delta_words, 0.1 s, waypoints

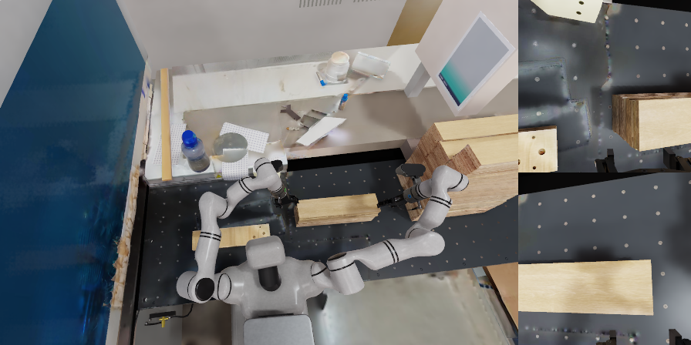R 514 1057 422, -21 97 12, 98 20 10, 61. L 100 1057 429, 29 96 2, 95 -29 7, 61. Camera 1288, -2 87 49, 100 2 0

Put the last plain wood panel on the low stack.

done
